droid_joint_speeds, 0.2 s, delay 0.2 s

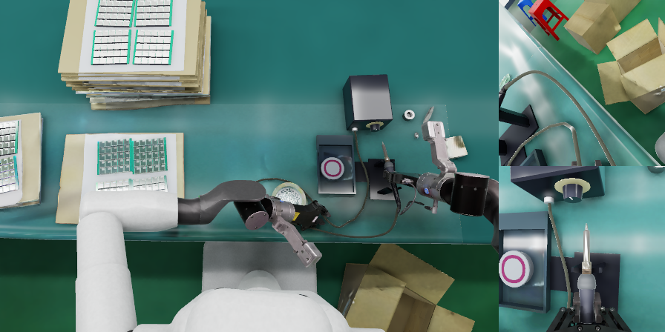R joints 85 91 -110 -112 114 39 -18, 362 -353 68, 35 24 -91, 2 -97 -25, 16. L joints -57 22 101 -100 -4 12 -21, 248 -173 25, -4 -77 -63, -68 49 -55, 23. Camera 168 7 992, 23 3 -97, 1 -100 -2

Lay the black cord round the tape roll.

[0.00, 0.00, 0.00, 0.00, 0.00, 0.00, 0.00, 0.98, -0.07, 0.17, -0.03, -0.18, -0.03, 0.00, -0.05, 0.65]
